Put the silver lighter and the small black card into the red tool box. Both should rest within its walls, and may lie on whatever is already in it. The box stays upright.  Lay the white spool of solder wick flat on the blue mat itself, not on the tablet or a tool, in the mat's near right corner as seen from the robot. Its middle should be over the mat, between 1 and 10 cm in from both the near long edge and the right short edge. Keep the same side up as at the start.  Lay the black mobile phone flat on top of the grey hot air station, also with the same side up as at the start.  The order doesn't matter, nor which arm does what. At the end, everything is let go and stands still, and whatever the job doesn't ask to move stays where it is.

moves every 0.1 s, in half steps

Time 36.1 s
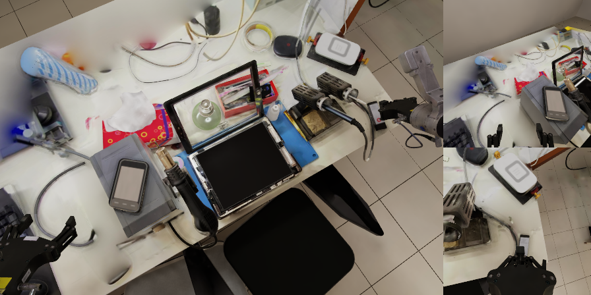C576 R609669325498584555594482531000e593589215 L429628252502571570600501496068e358570168

R519526488500512500500
R519526488500512500500
R517522488502512500500
R513518490500508498500
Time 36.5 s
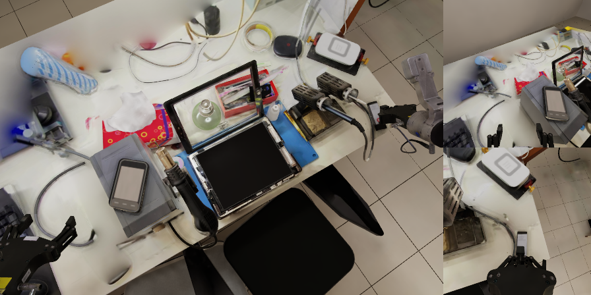C576 R612673323502583556596483522000e594590214 L429628252502571570600501496068e358570168

R511518493500504498500
R510518499500504500500
R510520499500506500500
R506518501
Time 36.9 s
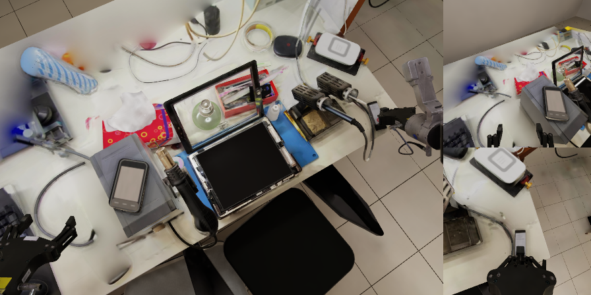C576 R613676323504582557597483519000e593591215 L429628252502571570600501496068e358570168

R506516499500504498500
R506514499
R504514498
R504512500500502500500
